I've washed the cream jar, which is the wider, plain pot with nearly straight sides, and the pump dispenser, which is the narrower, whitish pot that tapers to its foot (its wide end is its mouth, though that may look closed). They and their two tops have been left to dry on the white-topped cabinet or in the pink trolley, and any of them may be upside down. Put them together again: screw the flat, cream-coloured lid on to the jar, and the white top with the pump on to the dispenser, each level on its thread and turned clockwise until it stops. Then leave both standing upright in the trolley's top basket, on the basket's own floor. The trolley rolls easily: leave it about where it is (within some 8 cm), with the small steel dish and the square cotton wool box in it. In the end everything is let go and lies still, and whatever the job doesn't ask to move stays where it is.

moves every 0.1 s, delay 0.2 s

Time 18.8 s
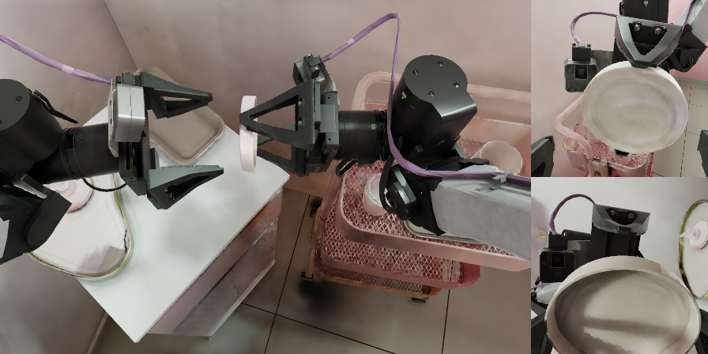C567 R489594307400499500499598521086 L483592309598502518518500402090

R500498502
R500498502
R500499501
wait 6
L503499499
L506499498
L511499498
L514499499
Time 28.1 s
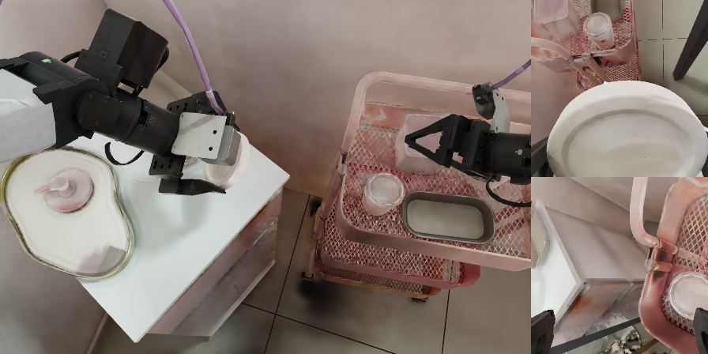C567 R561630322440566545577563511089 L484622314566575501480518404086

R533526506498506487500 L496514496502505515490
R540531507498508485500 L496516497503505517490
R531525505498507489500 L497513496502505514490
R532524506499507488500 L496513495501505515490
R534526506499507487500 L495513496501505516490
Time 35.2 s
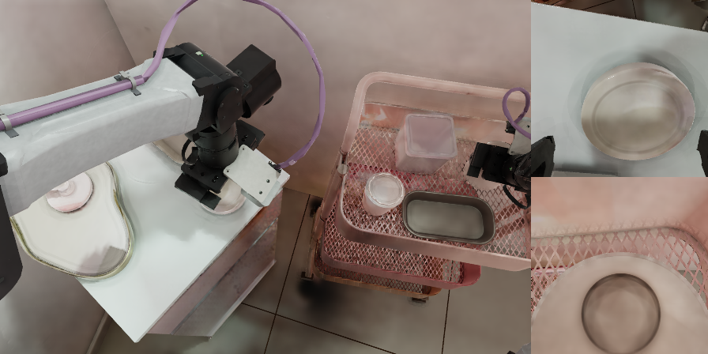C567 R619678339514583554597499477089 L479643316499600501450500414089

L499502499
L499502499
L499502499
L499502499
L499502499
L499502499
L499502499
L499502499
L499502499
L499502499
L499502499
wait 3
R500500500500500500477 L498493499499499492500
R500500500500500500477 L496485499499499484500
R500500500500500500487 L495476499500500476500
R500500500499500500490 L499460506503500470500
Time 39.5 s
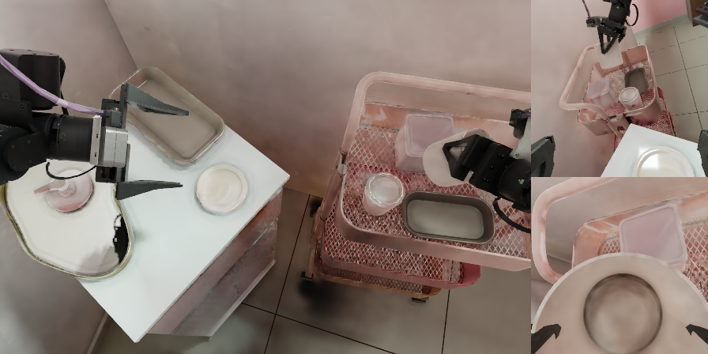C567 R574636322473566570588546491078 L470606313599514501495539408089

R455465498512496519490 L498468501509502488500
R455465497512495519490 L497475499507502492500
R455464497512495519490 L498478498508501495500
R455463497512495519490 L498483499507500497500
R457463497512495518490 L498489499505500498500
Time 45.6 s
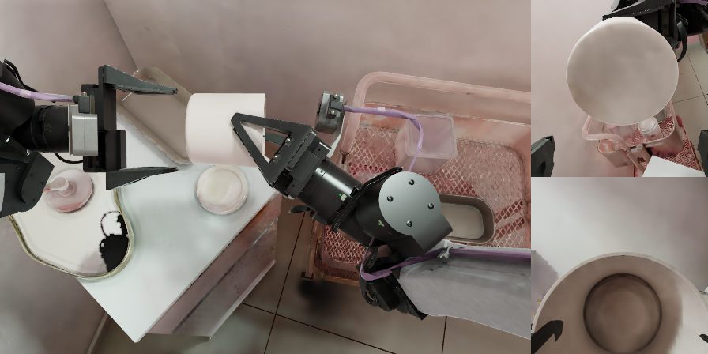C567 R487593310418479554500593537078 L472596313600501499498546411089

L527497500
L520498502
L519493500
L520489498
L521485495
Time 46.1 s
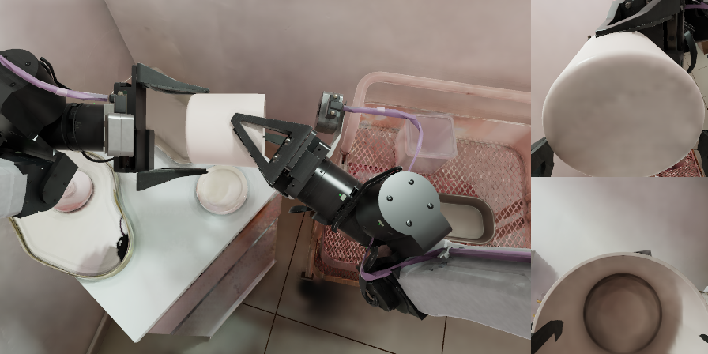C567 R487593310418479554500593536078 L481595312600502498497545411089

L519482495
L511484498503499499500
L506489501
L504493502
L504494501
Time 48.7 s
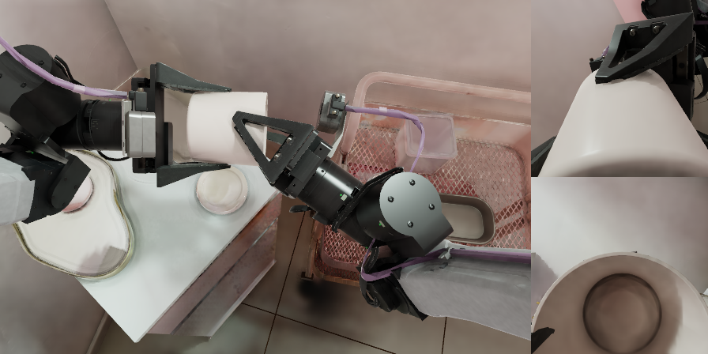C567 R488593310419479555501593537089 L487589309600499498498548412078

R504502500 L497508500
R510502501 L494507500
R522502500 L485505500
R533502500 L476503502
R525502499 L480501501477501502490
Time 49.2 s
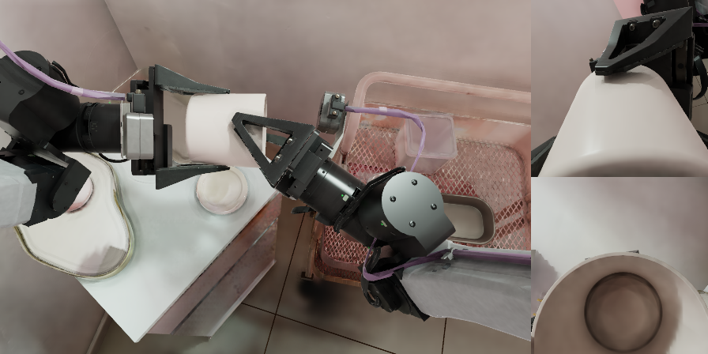C567 R490593309418480554501593537089 L486590309600499498499546411078

R512499497 L489498498454502502490
R501499496 L497496495436503502490
R499499496 L499496494425503502490
R498504498500499496500 L484496497442498501490
R497508500500499490500 L469495499461493500490
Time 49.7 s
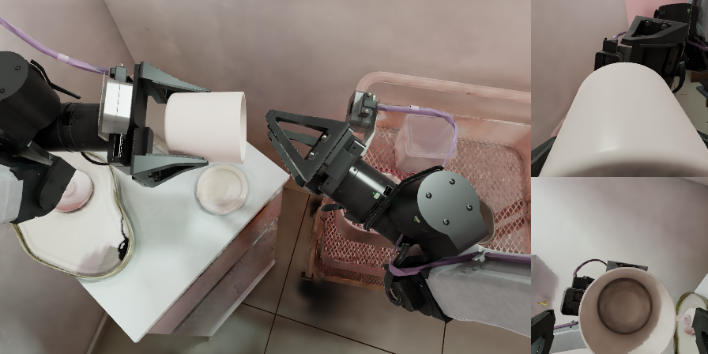C567 R496594310418481554502593536089 L480593311600500500500488401078

R496512501500499486500 L459493500478489499490
R495516503500498482500 L455491502487487499490
R493520505499498480500 L457492501491487499490
R492520506499498480500 L459493501494487499490
R493521506499498480500 L458495501494487499490
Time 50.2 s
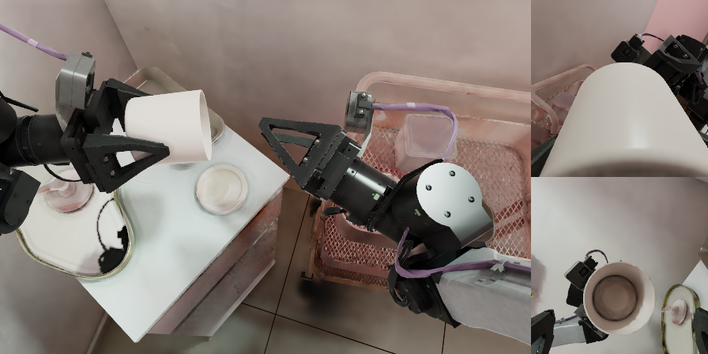C567 R495596309415491552513592536089 L465594312599500515514460410078

R493522505499497479500 L457496501494487499490
R494521505499497479500 L458497500494488499490
R494520504500496479500 L459497500494488499490
R495520504500496480500 L459498499493488499490
R495520503500495480500 L460498500493488498490
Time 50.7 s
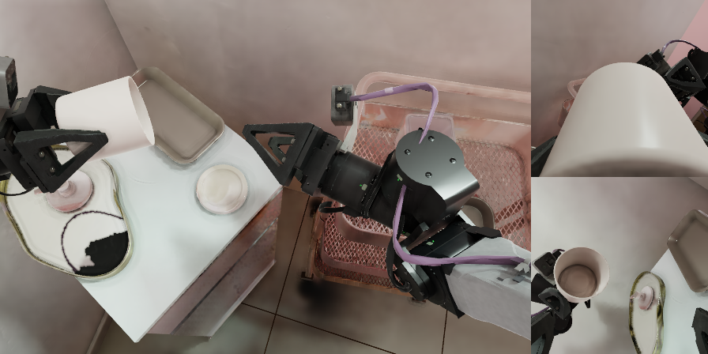C567 R494602311414513549534587536089 L445593314592500538534452419078

R494522502499494478500 L474499498495493499490
R492523502499492475500 L490500496497498499490
R491524502499491474500 L500500495
R493529502499490472500 L502499495
R495537501497490471500 L502497496
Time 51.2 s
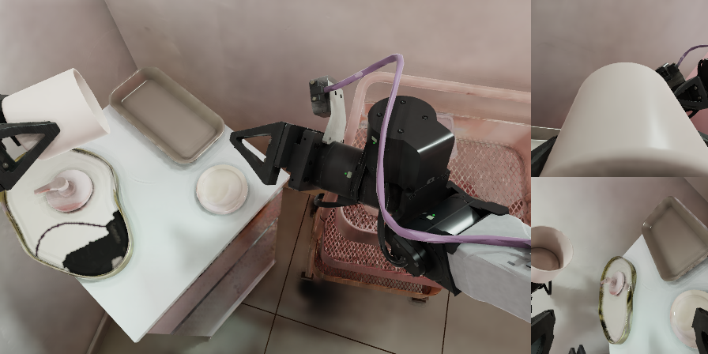C567 R491605312415531543549577541089 L435593315588501548541446426078

R497541501496490470500 L501497496
R497539500496489470500 L501497496
R498537500496488470500 L501498497
R498536500496488471500
R500536499496487471500
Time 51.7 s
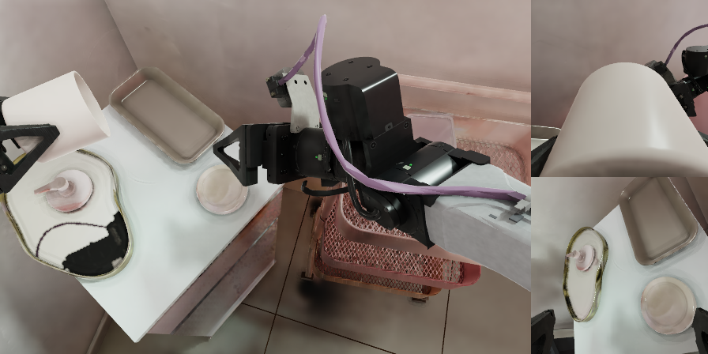C567 R487613314423556531564560548089 L436592314589501546539447425078

R501536498495486471500
R502536497495486471500
R503535497494485472500
R504535495493484472500
R504535495492484473500
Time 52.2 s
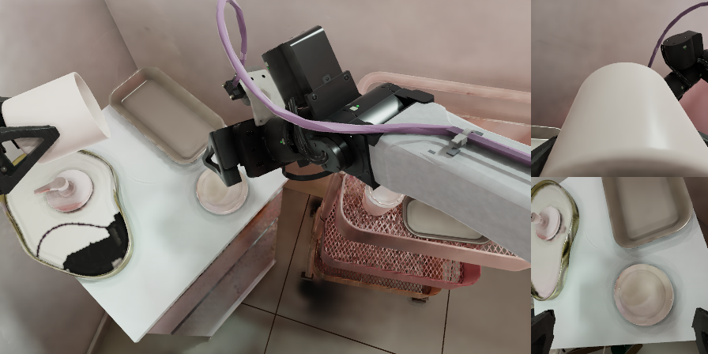C567 R484620316439577518570542558089 L436593314589501546539447425078

R505534494492483473500
R506534493491483473500
R507533492490482473500
R508531491489483475500
R510529489489484477500
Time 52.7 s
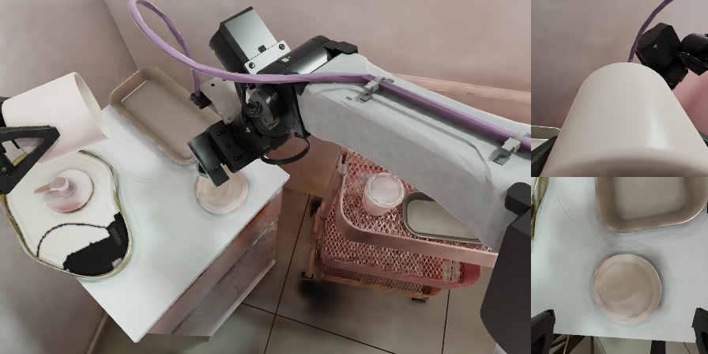C567 R480628318459591504566527570089 L436593314589501546539447425078

R513526488489486479500
R514521487491490483500
R513519488492491485500
R512518488492492486500
R508519491491491486500
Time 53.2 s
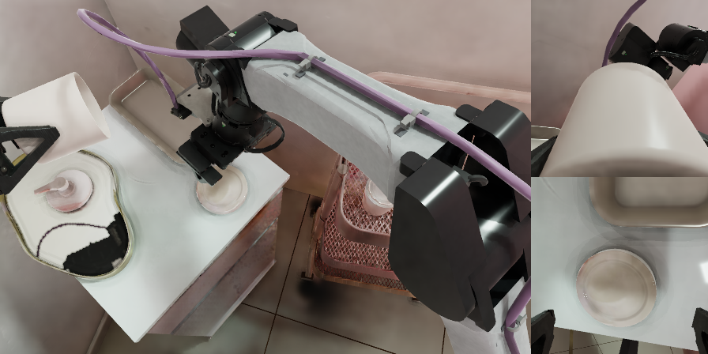C567 R479634318476597493559521578089 L436593314589501546539447425078

R508521491491491485500
R510520489491492486500
R513517487492494488500
R514512487493496490500
R513510489494497492500
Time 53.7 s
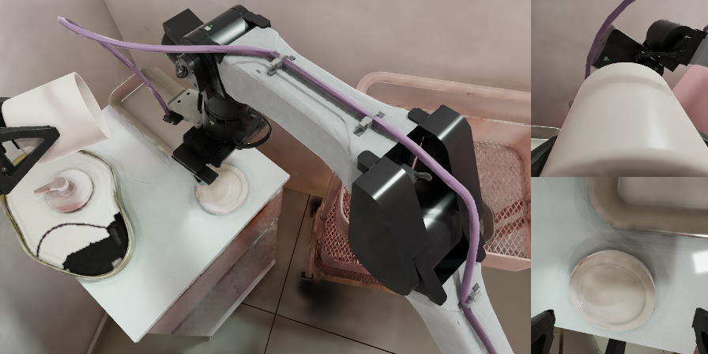C567 R478637319484598488554519582089 L436593314589501546539447425078

R510510492495498493500
R510511492495498493500
R508510493496499494500
R506507494497499496500
R503502497
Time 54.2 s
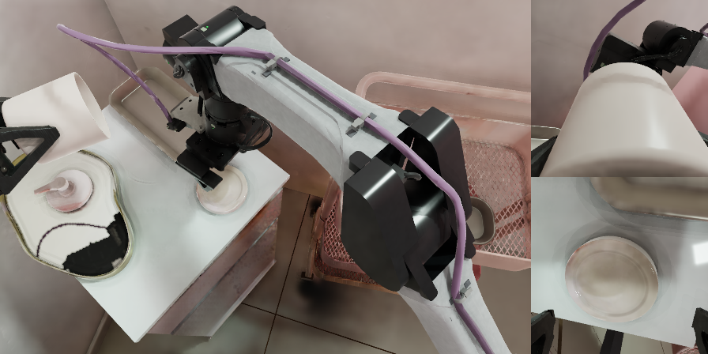C567 R480639317489598484554520582089 L436593314589501546539447425078

hold
hold
hold
hold
R496501499
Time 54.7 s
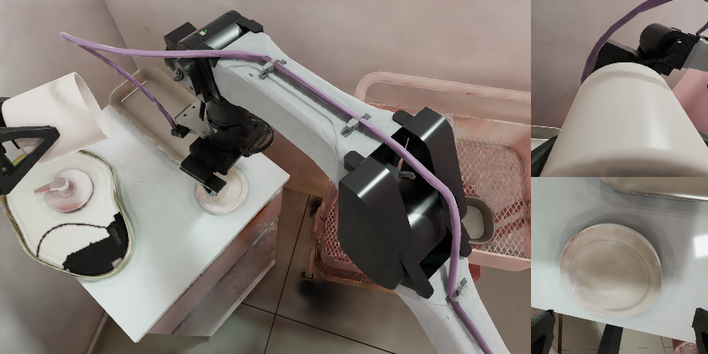C567 R481639316491598482554520582089 L436593314589501546539447425078

R492503497
R489504495
R488505494
R491508497
R494511501
R497514503501503501500
R500517502500503500500
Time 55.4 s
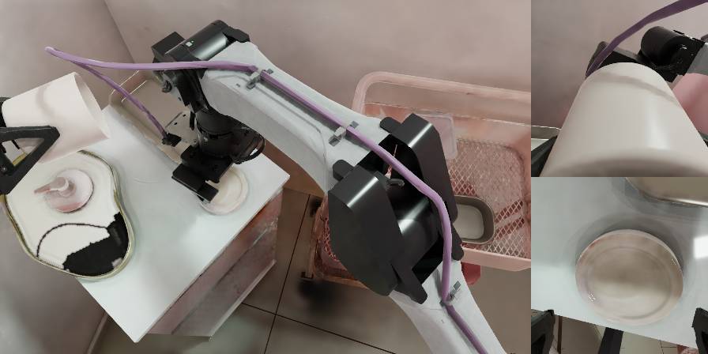C567 R478640314492598482551519584089 L436593314589501546539447425078

R501517501
R500515502
R500515502
R500515502
R500514502
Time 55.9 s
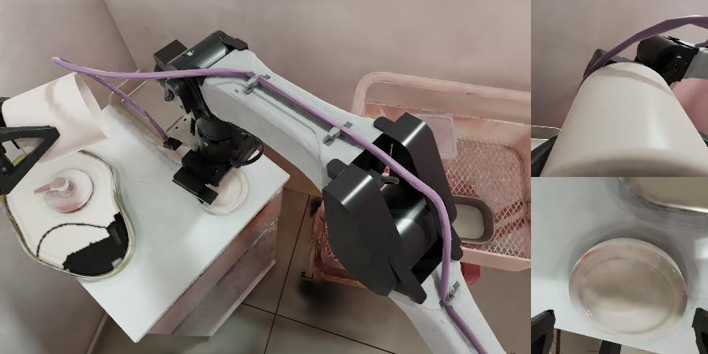C567 R477644314491598482552519583089 L436593314589501546539447425078

R500511502
R501509501
R501507501
R501506500
R501505501
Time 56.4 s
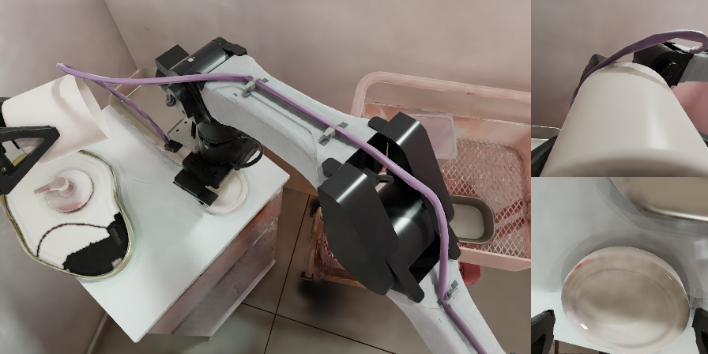C567 R477647314491598483552519583089 L436593314589501546539447425078

R501505500
R501504500
R501503500
hold
hold
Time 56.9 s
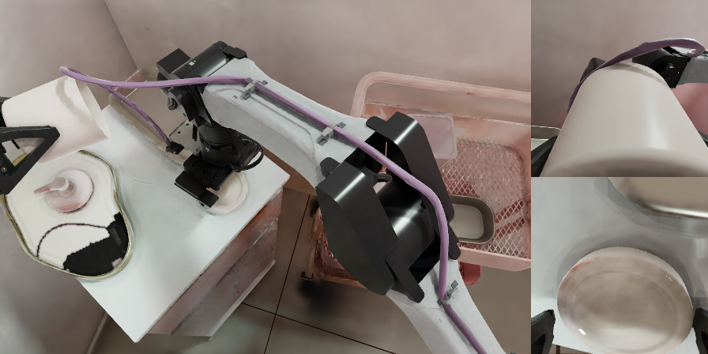C567 R478648314492598482553519582089 L436593314589501546539447425078

hold
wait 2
R499500497
R497500494
R497499495
R497498496
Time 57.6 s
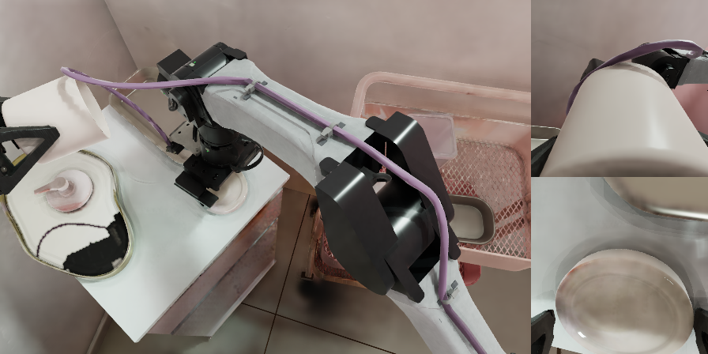C567 R478648314492598482554519582089 L436593314589501546539447425078

R497498495
R496499494501499500500
R496500494503499499500
R496501494504499498500
R496502494505499497500
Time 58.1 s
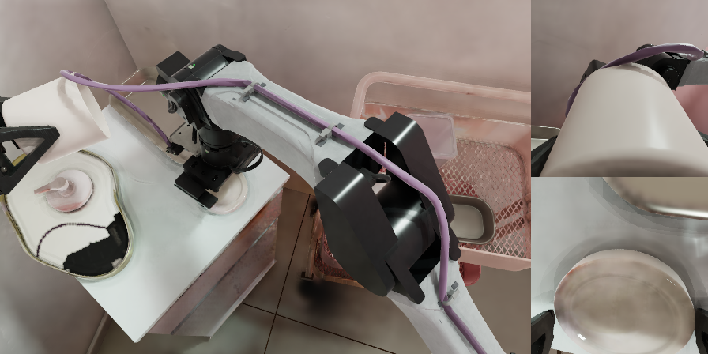C567 R477649314493598484554517582089 L436593314589501546539447425078

R496502495507499496500
R497503495507499495500
R497502496507500495500
R497502497506500496500
R497500497504500498500
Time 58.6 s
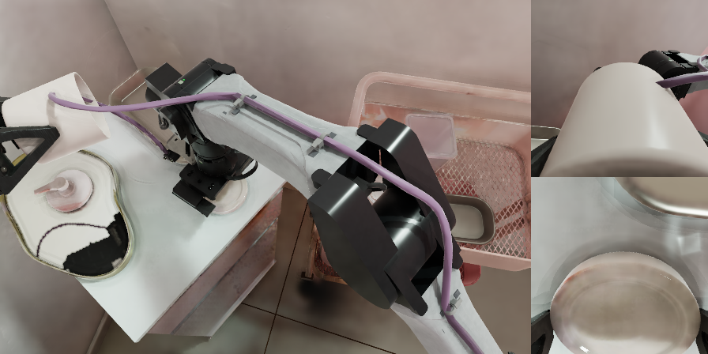C567 R477650313499600493555506584089 L436593314589501546539447425078

R497499496
R498499497
R498499497
R498499497
R498499497
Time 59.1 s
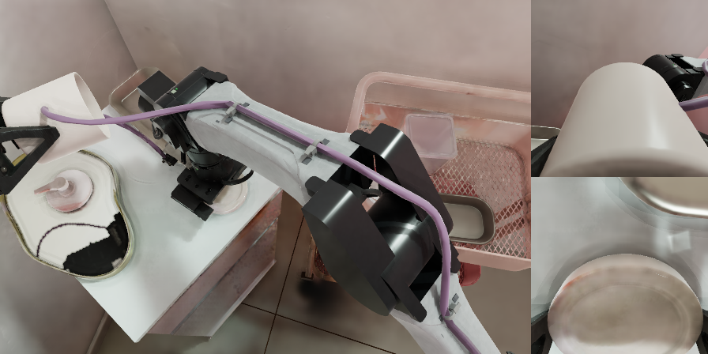C567 R477650313501600496555502583089 L436593314589501546539447425078

R498499497
R498499497
R497499497501499500483
R497499497501499500483
R497499497501499500485
R497499497500499500486
R502489497500499509486
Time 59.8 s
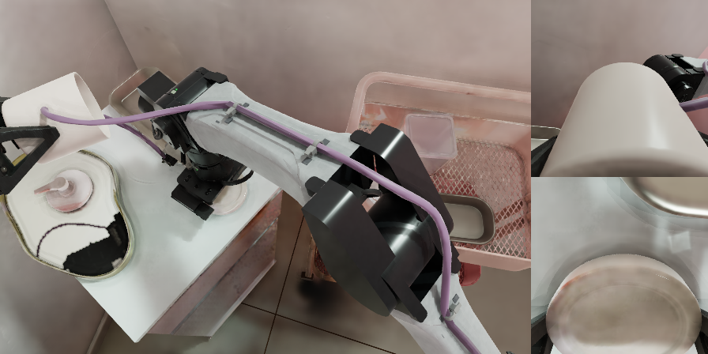C567 R477650313501600496555502583087 L436593314589501546539447425078

R506479496501499517490
R510470496501499524490
R508460500501499528490
R502452510504499533490
R496446513506498536490
R494445511506497537490
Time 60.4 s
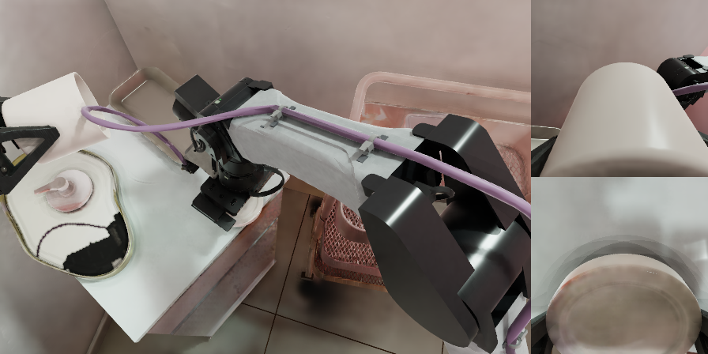C567 R486646308483598493556515582086 L436593314589501546539447425078

R494446508506496536490
R496447507506496536490
R497446506507495536490
R498444506507495536490
R499443506508495536490
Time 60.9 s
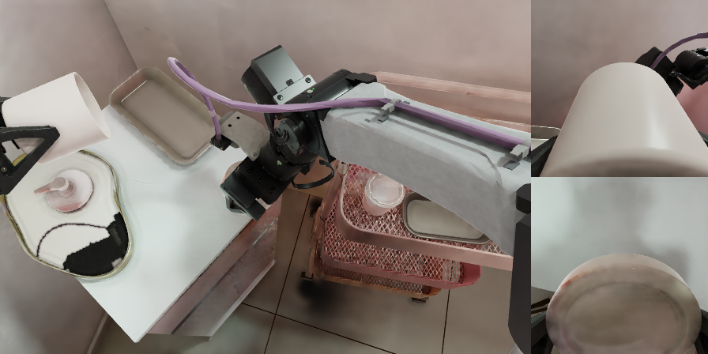C567 R490634308450586495549534580086 L436593314589501546539447425078

R499441505508495537490
R501441503508495537490
R500443503509495534490 L515500499500505500490
R499445502509495531490 L530500497500510500490
R499448502509496529490 L541500496500513500490
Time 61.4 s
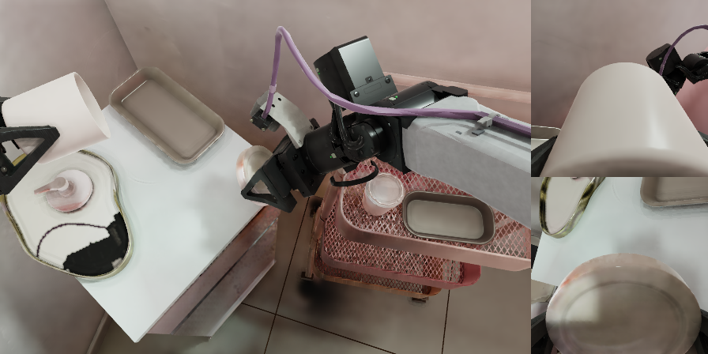C567 R494622309423563497536548580086 L436593314589501546539447425078

R501449502508496528490 L543500498499514500490
R503449502508497527490 L541497502500513500490
R504449503508497526490 L540496503501512500490
R505449501508497526490 L541497503501512500490
R506448501508496526490 L542498502501512500490
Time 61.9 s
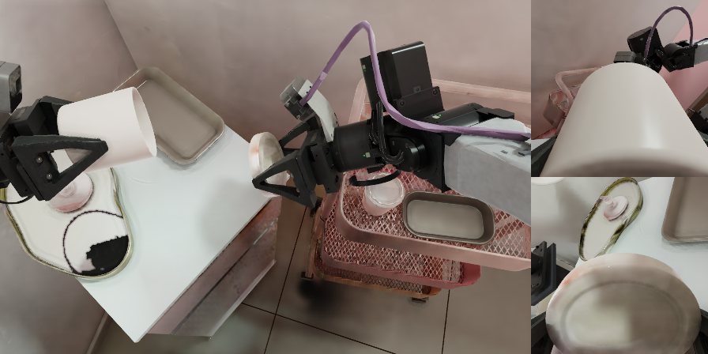C567 R496613308409541499524554580086 L455593310597501525522446419078

R507450500509496525490 L540497502501512500490
R505455501509496520490 L528497503502508500490
R504457500510496517490 L523497504502507500490
R504458500510496515490 L520498504501506500490
R505462500510497514490 L521498503501506500490
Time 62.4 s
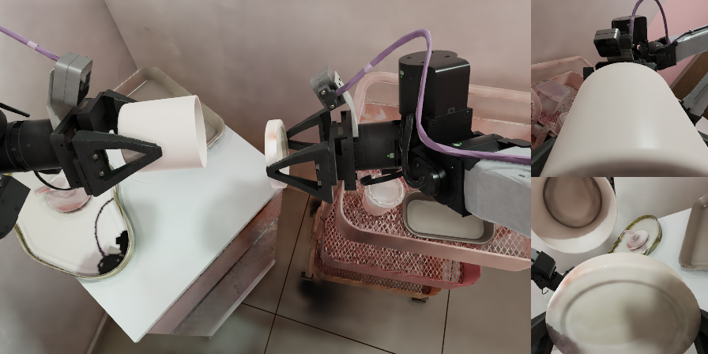C567 R498605309402520500512559580086 L469593309599502510509445417078

R506465500510498513490 L519499502501505500490
R505467500510498511490 L516499503501504500490
R505470500510498509490 L514499504501504500490
R504472500509498508490 L512499505501503500490
R505476500508498507490 L512499504501503500490
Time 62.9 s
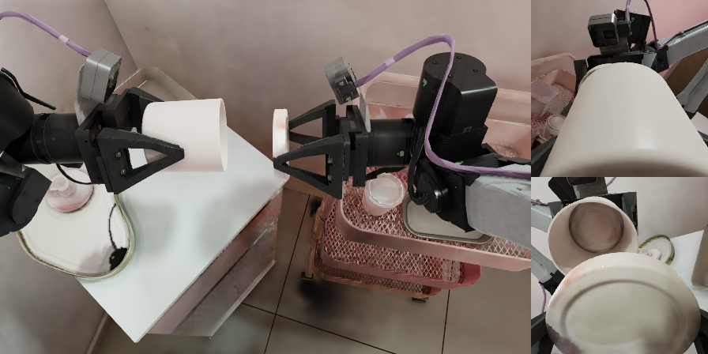C567 R499599309400508500505558581086 L476593308600501503503446416078

R505479500507498507490 L512499503500503500490
R505482501507498506490 L511500503500503500490
R504486501506499504490 L508500504
R504487501506499503490 L506500505
R503488501506499502490 L504499504
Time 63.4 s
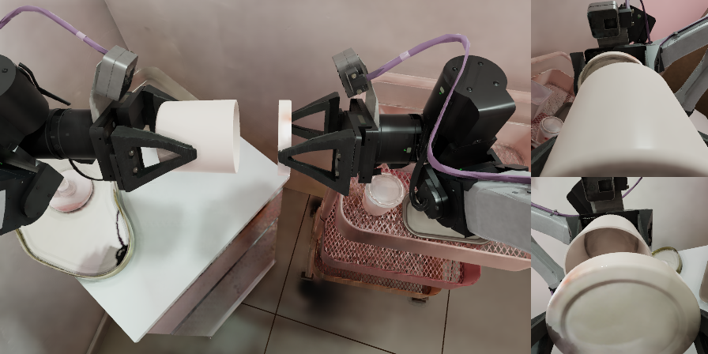C567 R499595308400502499501557582086 L479593308600501499500446416078

R503489501506499502490 L504499504
R503491502506499502490 L504499504
R503492502505500501490 L504499504
R502494502504500501490 L503499504
R501496502 L502501502
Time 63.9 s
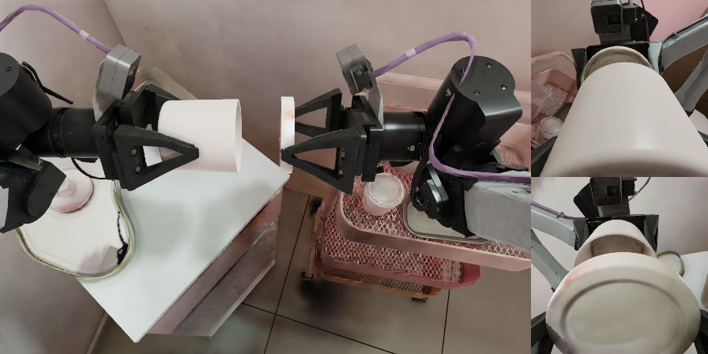C567 R500593308400500499499555584086 L480593308600501499500446416078

R500496501
R500497501
R500498502
R499498502
R499498501
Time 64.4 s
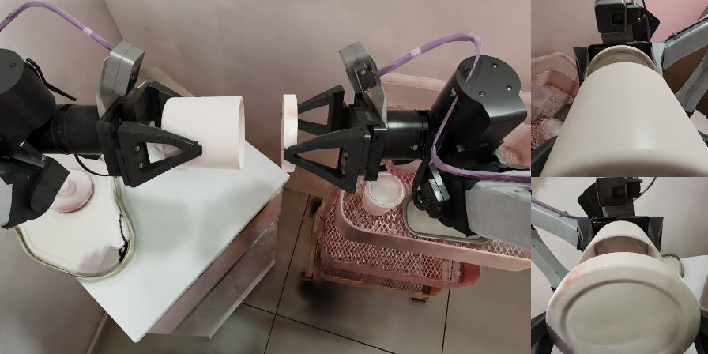C567 R500593308400500499499553585086 L480593309600501499500446416078

R500499501
hold
hold
R497501500500499498490
R495502499500497497490
R490502499500497497490
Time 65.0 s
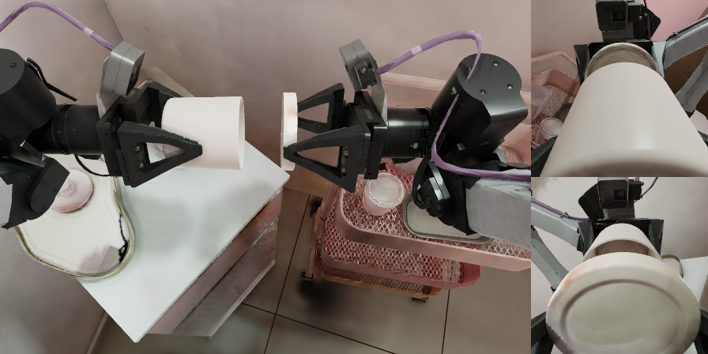C567 R500592309400500499499553585086 L480593309600501499500446416078

R486503497499498498490
R482503495
R481503497
R482503501
R482504503
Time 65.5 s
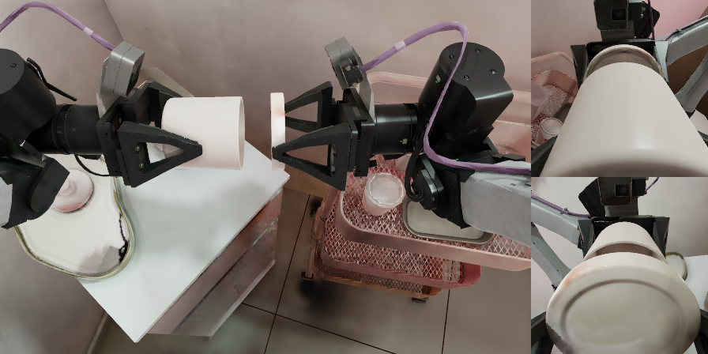C567 R496592308400502495496553585086 L480593309600501499500446416078

R482505504
R482504503
R484502503
R486502503
R488501503
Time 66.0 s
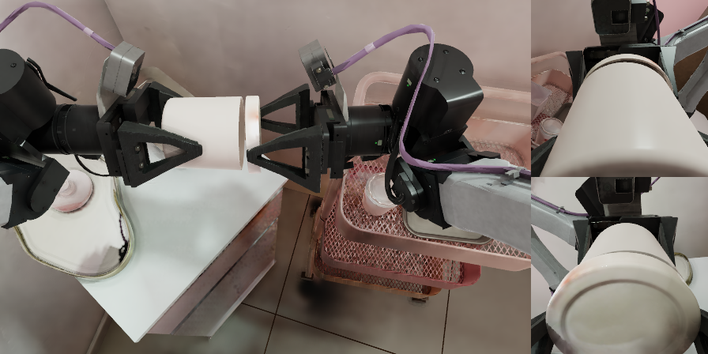C567 R489593308400502495497553585086 L480593309600501499500446416078

R488501501
R488501501
R486501500
R486501499
R487501498
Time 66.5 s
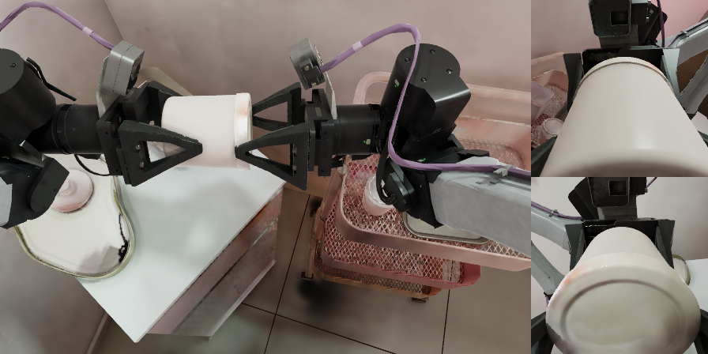C567 R487593309400503497499553585086 L480593309600501500501446416078

R488501497 L502499498
R489501497 L502499498
R489501497 L502500498
R489501497 L503500498
R489501497 L503499498
R489501497 L503499498
R489501497 L503500498
R488501497498499500490 L503500498503502500490
R487501497495499500490 L504499498506502500490
R487501497490499500490 L504499498514502500490
R488501496486499500490 L505500497522501500490
R488501496483499500490 L505500496528501499490
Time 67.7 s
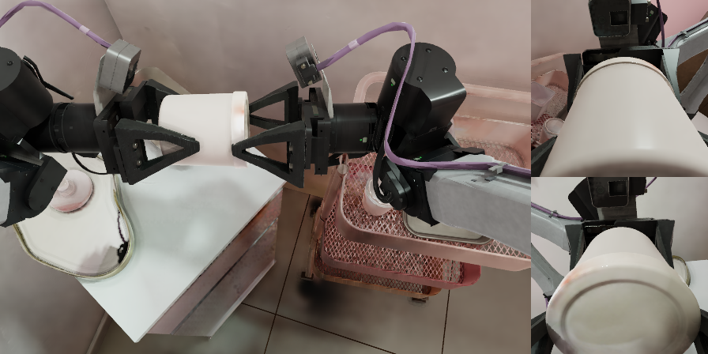C567 R487593310400502497498555584086 L479593310600501500501448415078

R488501495481499500490 L505500496531501499490
R488501495481499500490 L505499495532502499490
R488501495481499500490 L505500495533502499490
R488501495481499500490 L505500495533502499490
R488500494481499500490 L505500495533501499490
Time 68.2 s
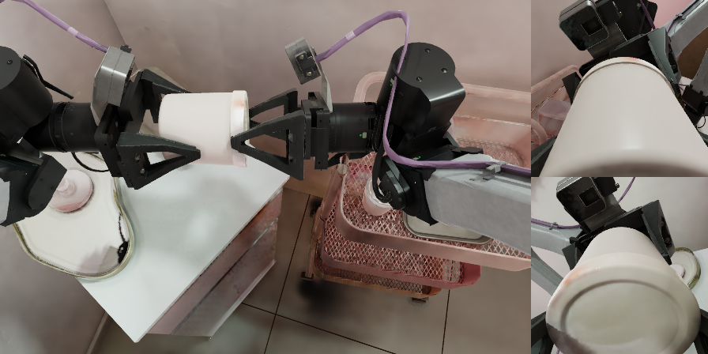C567 R487594310400502497499570572086 L479592310600502501501476403078

R488501494481499500490 L505500495533501499490
R489501494481499500490 L505500494534501500490
R489501494480499499490 L505501495534501500490
R489501493480499499490 L505501494533501500490
R491501495481499500490 L503501495531501499490
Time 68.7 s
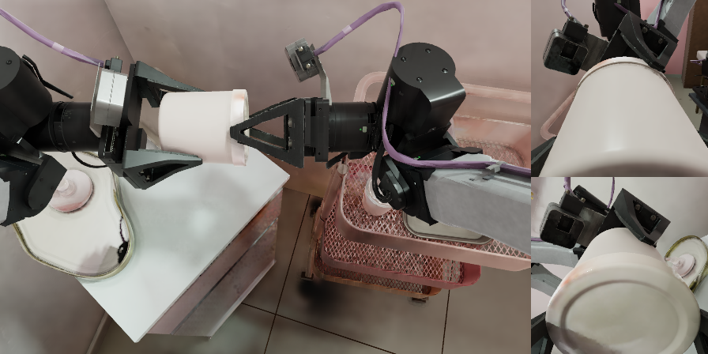C567 R486594309400501498500584555086 L480591310600501500500513401078

R491501494481499500490 L503501496530501499490
R491500494482499500490 L503501495531501499490
R492501494482498500490 L503501495531500499490
R492501493482498500490 L503501495532500499490
R492501493482498500490 L503501495532500499490
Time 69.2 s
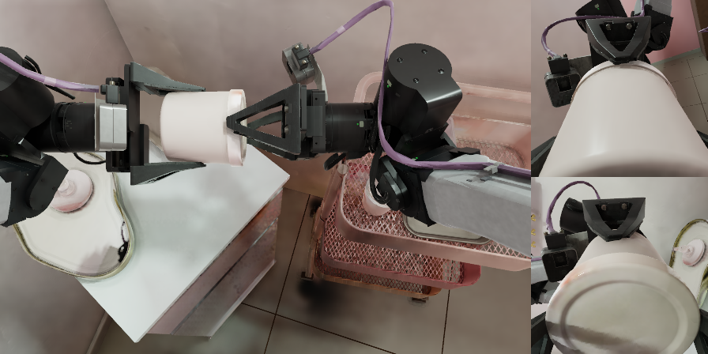C567 R486594309400501499500593536086 L480590310600501501500546411078

R492501493482498500490 L503502495532500499490
R492501493482498500490 L503502495531500499490
R492501493482498500490 L503502495531500499490
R492502493482498500490 L503502495531500500490
R492502492481498499490 L503503495532500500490
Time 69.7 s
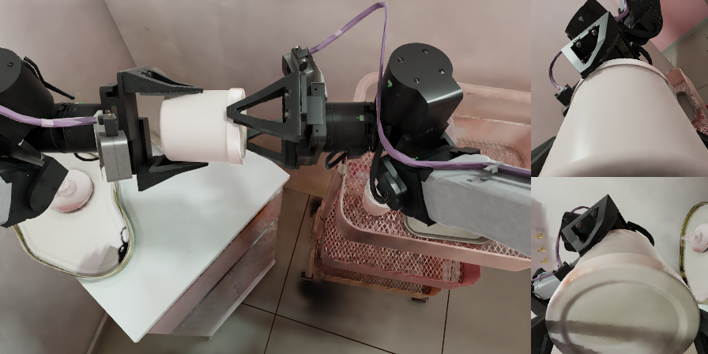C567 R486594309400500500500599517086 L480589310600500501501574432078

R491502492480498499490 L503503495532500500490
R491503492479498499490 L503503495532500499490
R492503492477498499490 L503503495533501499490
R492503491476497499490 L503503494533501499490
R492503491476497499490 L503503494534501500490
